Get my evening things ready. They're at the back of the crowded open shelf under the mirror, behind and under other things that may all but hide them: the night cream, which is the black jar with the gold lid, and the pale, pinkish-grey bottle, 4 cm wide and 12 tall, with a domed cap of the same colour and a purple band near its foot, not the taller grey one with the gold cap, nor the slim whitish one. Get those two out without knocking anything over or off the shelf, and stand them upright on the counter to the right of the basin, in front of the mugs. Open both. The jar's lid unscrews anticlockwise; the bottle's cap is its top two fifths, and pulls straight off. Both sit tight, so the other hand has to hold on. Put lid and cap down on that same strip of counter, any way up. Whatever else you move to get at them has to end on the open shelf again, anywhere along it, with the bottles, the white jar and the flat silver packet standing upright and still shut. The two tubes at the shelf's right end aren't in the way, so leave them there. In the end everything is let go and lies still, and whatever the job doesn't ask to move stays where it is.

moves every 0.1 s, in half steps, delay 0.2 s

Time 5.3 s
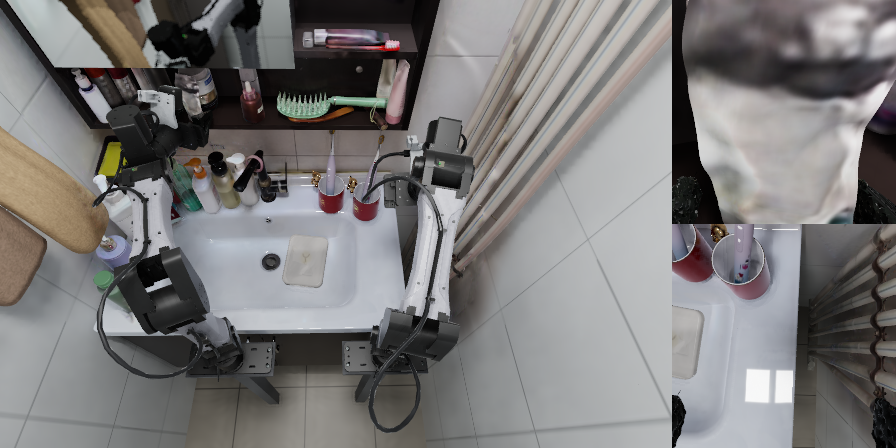C556 R542653374500587550600498504094 L420633420530513595595499470073

L500504498498500500490
L500502498498500500490
L500504498498500500490
L500504498498500500490
L500504498498500500490
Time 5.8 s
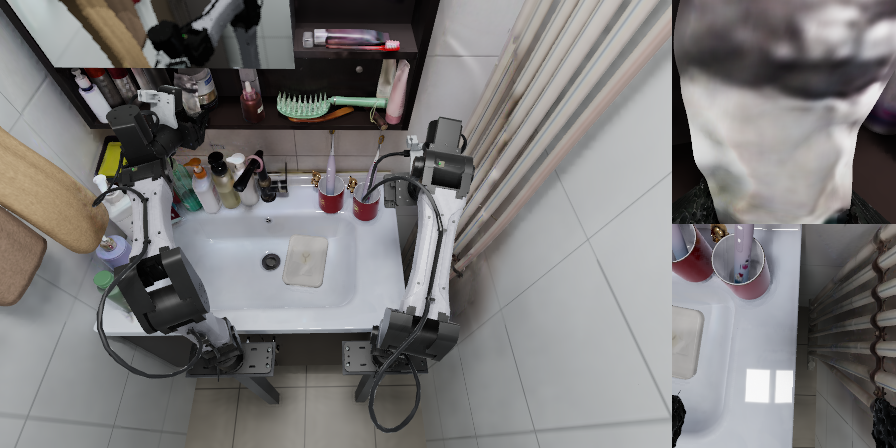C556 R542653374500587550600498504094 L420633420530513595595499470054

L500504498498500500490
L500502498498500500495
L500502498498500500495
L500498498498500500495
L500492500500500500505
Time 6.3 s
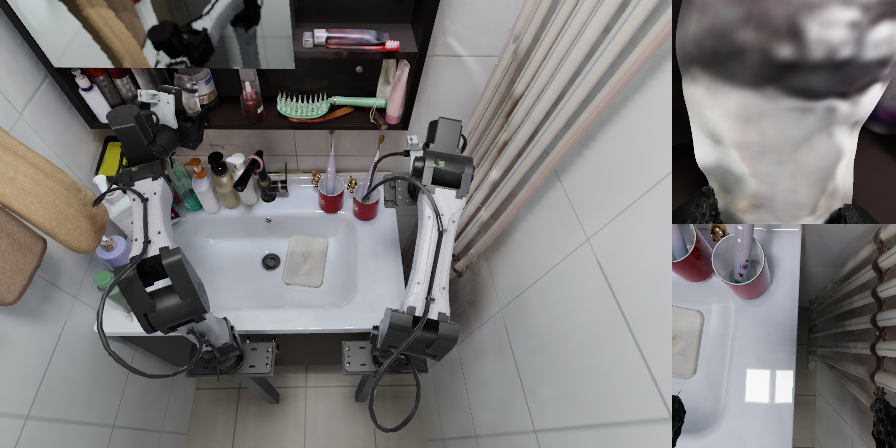C556 R542653374500587550600498504094 L420633420530513595595499470049

L500486500
L500482500
L500486500
L500492502
hold
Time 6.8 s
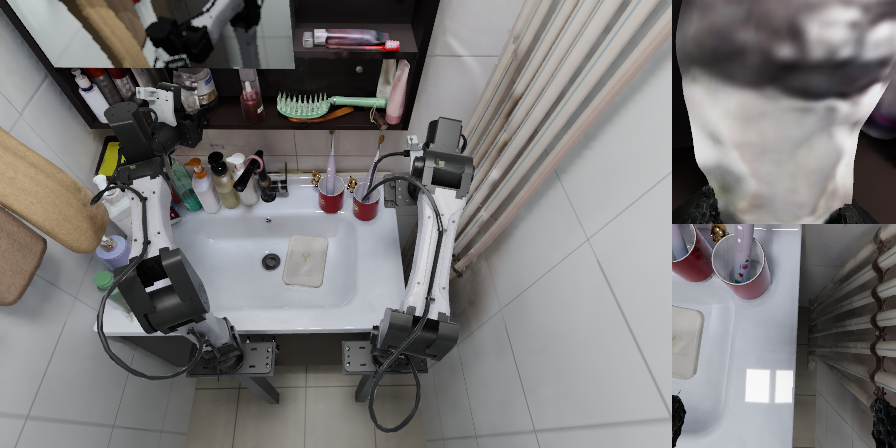C556 R542653374500587550600498504094 L420631420530513594595499470049

hold
hold
hold
L476498494500490500500
L455498487500482500500
L433498479500472500500
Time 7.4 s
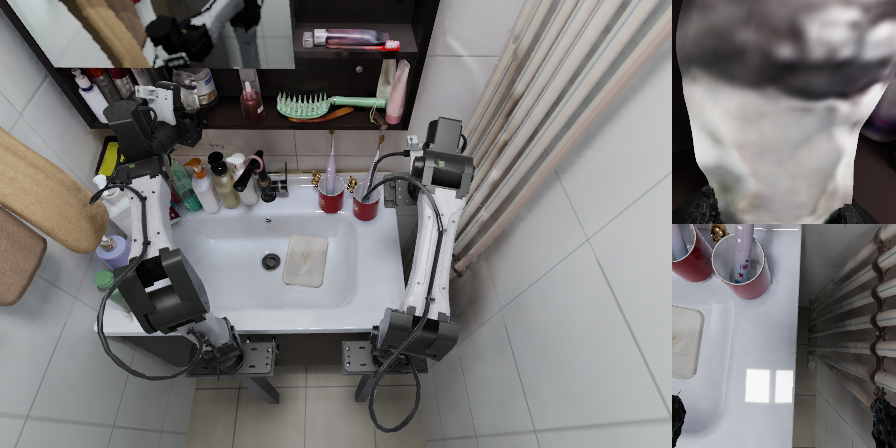C556 R542653374500587550600498504094 L420631420530513595595499470049

L414498468500464500500
L406496464500456500500
L409496460502454498500
L416494466502452498500
L420496474502448498500
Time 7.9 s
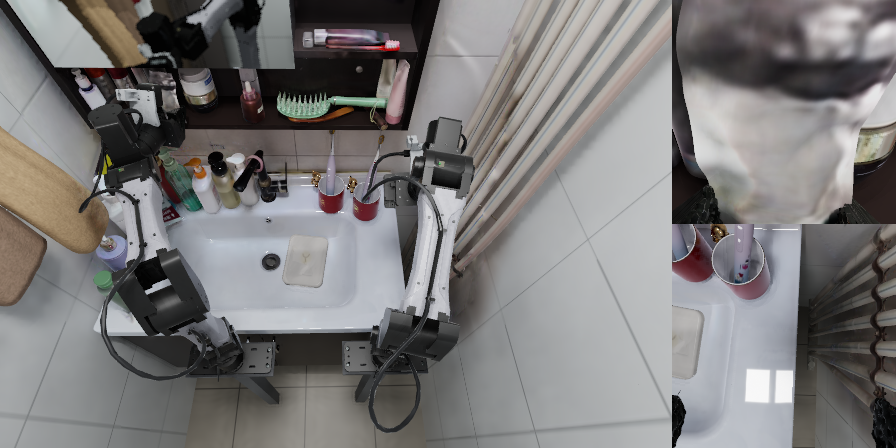C556 R542653374500587550600498504094 L406631418512514598599500488049

L425494485502446498500
L429492489502444498500
L438490492504450498500
L446488496504454500500
L456486505506464500500
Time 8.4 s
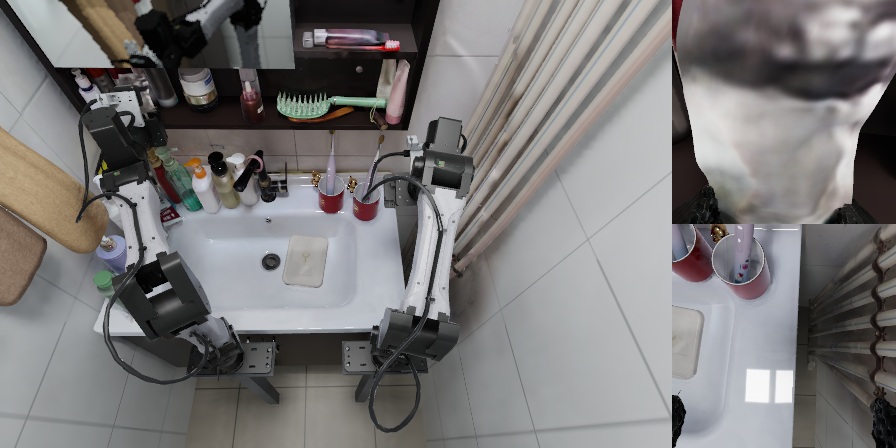C556 R542653374500587550600498504094 L392631416481516597598500519049

L461484513506472500500
L466486530506482500500
L471486540506488500500
L480486535506494500500
L488488529506496498500
